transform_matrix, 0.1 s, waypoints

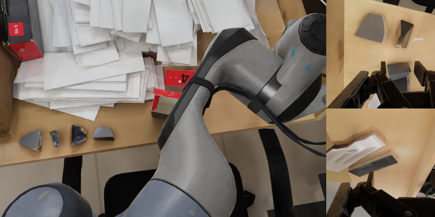R 353 -506 403, 51 -1 -86, -1 100 -2, 87. L 291 -268 58, 15 -4 -99, -23 97 -8, 49. Camera 6 -11 861, 32 0 -95, -13 -99 -5
right matrix: -0.861 -0.013 0.508 0.353 -0.019 1.000 -0.007 -0.506 -0.507 -0.016 -0.862 0.403; gripper: 0.087
left matrix: -0.963 -0.228 0.145 0.291 -0.237 0.971 -0.042 -0.268 -0.131 -0.075 -0.989 0.058; gripper: 0.049

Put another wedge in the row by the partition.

right matrix: -0.861 -0.013 0.508 0.353 -0.019 1.000 -0.007 -0.506 -0.508 -0.016 -0.861 0.403
left matrix: -0.901 -0.403 0.158 0.301 -0.425 0.893 -0.148 -0.249 -0.081 -0.200 -0.976 0.070; gripper: 0.054
